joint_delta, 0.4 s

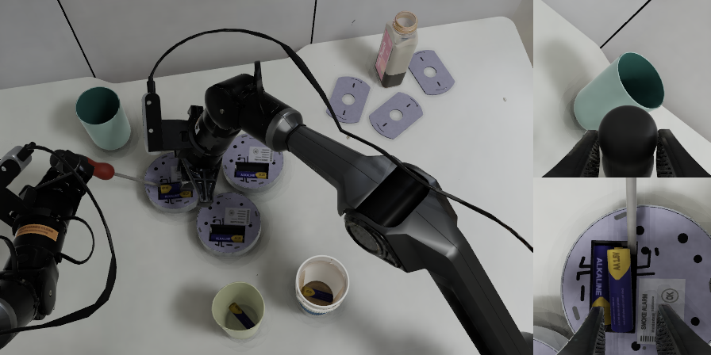R joints 35 143 -121 21 61 -61, 403 74 62, -2 41 -91, 100 -6 -4, 26. L joints -10 93 -29 -2 -35 -46, 401 235 169, 90 -14 -42, 18 -75 63, 29. Camera 7 18 941, 39 -7 -92, -19 -98 0

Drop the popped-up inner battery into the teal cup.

R503485491512500505501 L500500500500500500481
